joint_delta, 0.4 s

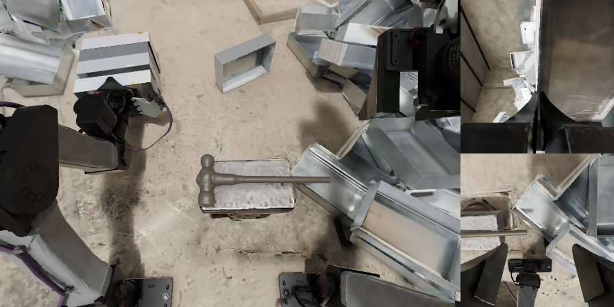R joints -11 85 109 -87 -5 -9, 273 -266 302, 45 -1 -89, -2 -100 0, 87. L joints 8 119 46 71 6 90, 515 305 127, 100 3 -3, -3 0 -100, 3. Camera 78 1 559, 44 -3 -90, -2 -100 2

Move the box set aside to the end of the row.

L500528515530500497497
